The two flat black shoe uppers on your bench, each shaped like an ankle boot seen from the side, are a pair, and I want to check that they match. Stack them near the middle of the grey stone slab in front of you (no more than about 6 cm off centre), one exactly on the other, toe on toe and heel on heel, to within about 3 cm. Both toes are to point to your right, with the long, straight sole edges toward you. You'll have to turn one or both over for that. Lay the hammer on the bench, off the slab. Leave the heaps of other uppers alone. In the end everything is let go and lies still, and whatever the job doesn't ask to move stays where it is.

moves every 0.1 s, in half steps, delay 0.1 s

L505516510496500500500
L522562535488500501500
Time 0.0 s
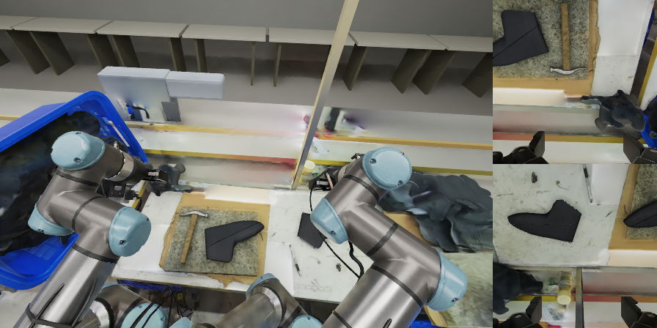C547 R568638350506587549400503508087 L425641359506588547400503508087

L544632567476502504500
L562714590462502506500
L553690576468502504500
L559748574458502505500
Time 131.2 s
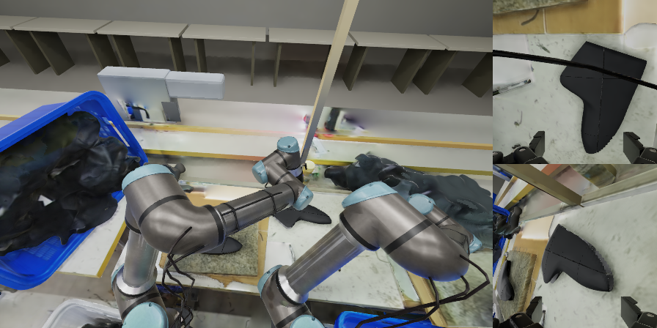C547 R618722372420556519559579517087 L564703380530595488518507598087

R508498497493512512500 L542528503504510498500
R508500497495510510500 L536524502502508498500
R508500497495510510500 L536524504502508500500
R508498497495510510500 L536524504502506500500
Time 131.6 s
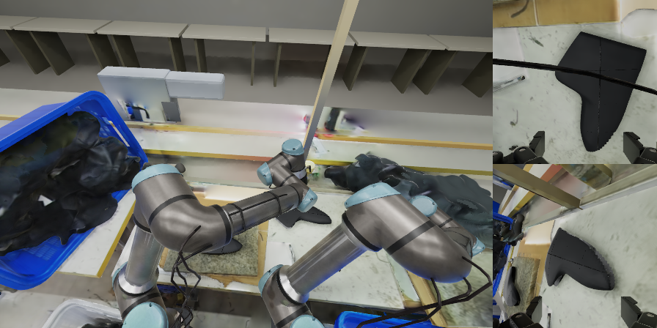C547 R619722372418553521556582512087 L568706380530595488521506598087

R508498497495512510500 L536528502502508500500
R508498497495512510500 L538530502502508500500
R508498497495512512500 L540530503502508498500
R508498497495512512500 L540532503502508498500
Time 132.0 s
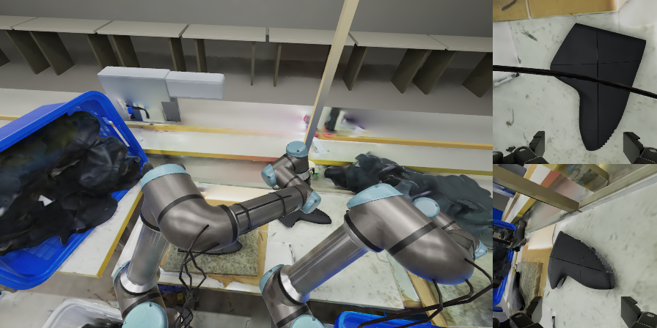C547 R620721371417550524553584508087 L573710381529595487525505597087

R506500498495510510500 L532524502502506498500
R508498499495510510500 L532524502502506500500
R508498499495510510500 L532526502502506500500
R508498497495510510500 L534528502502506500500
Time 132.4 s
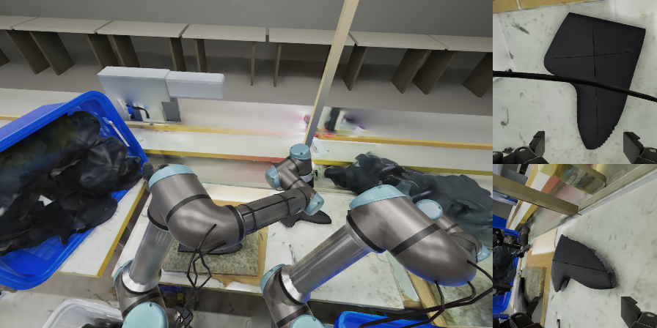C547 R621721371416548526551586504087 L576713381529595487527504596087

R508498497495512510500 L536532504502506500500
R508498497493512512500 L538532504502506500500
R510498497493512512500 L538534504502508498500
R506500496495510510500 L530526502502506498500
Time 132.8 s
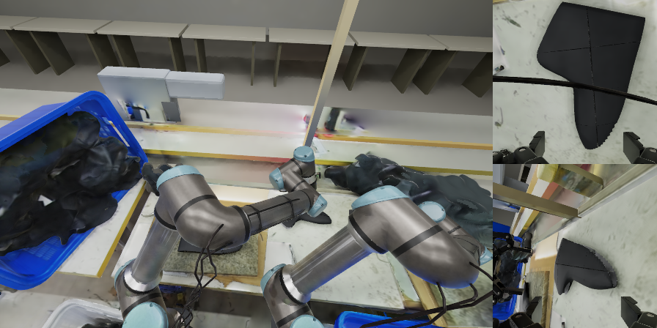C547 R622720370416545530547588500087 L581717381529595487530504595087

R508500497495510510500 L530526502502506498500
R508500497495510510500 L532528502502506500500
R508498497495510510500 L534530502502506500500
R508498497495510510500 L536532502502506500500
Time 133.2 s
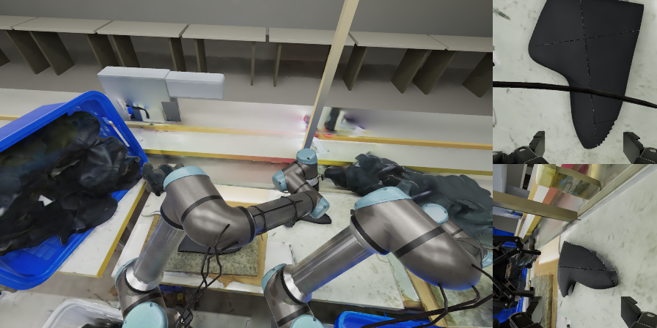C547 R622720370415542532543590496087 L585720382529595487532503595087

R508498499495510510500 L536530502502506500500
R508498499495510510500 L534530502502506500500
R508500499495510510500 L532526502502506500500
R508500499495510510500 L528524502502506498500
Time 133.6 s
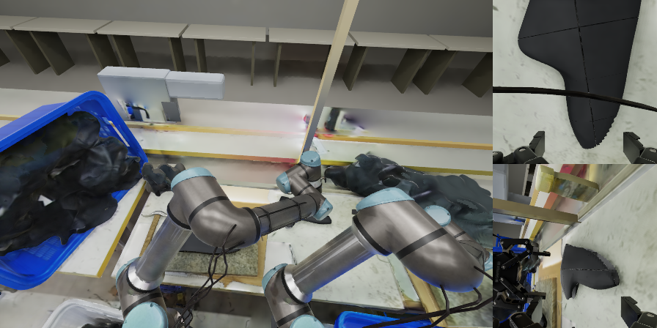C547 R623719370415540534540591493087 L588723382529595487534502594087

R506500498495508508500 L526522502502506498500
R506500498495508508500 L524520502
R506500498498508506500 L522520501
R506500498498506506500 L520518501502504500500
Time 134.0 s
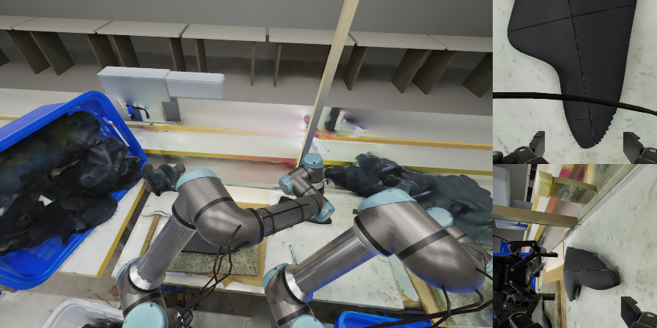C547 R624719370415538537537592490087 L591726382529595487536501593087

R504500498498506506500 L518516501
R502502496498506506500 L518514501
R502502498498506506500 L516514501
R502502498498504504500 L514512501
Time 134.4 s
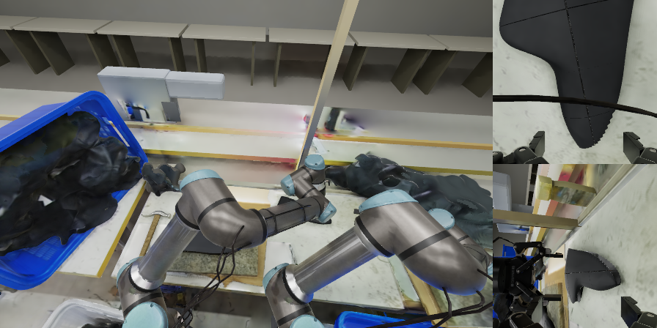C547 R625719370415537538535593489087 L593727382529595488537501593087

L512512501500502500500
R502502498498502504500 L512510501
L510508501
R502500498498502504500 L510508501500502500500
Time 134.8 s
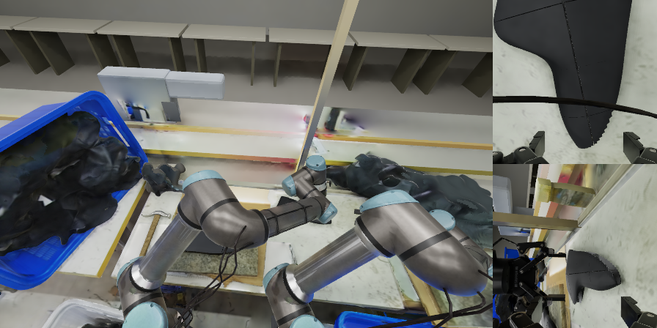C547 R625719369415535539533593487087 L594728382529595488538501593087

L508508501
L508508501
R502498500500502500500 L508508501500502500500
L508508501
